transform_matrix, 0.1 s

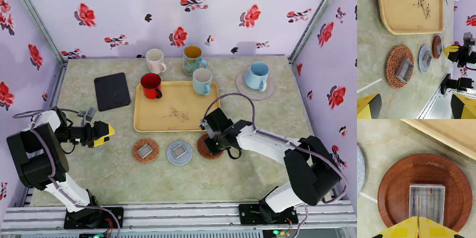R 252 -127 48, 27 17 -95, 49 -87 -2, 1. L 269 262 117, 19 -86 -47, -6 -49 87, 67. Camera -158 16 955, 51 -1 -86, -2 -100 0
right matrix: 0.828 0.489 0.274 0.252 0.457 -0.872 0.175 -0.127 0.324 -0.020 -0.946 0.048; gripper: 0.001
left matrix: 0.979 -0.061 0.194 0.269 0.140 -0.490 -0.860 0.262 0.147 0.870 -0.471 0.117; gripper: 0.067

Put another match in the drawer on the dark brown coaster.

right matrix: 0.832 0.458 0.314 0.256 0.424 -0.889 0.173 -0.129 0.359 -0.011 -0.933 0.044; gripper: 0.000
left matrix: 0.979 -0.059 0.193 0.269 0.140 -0.489 -0.861 0.262 0.145 0.870 -0.471 0.116; gripper: 0.068
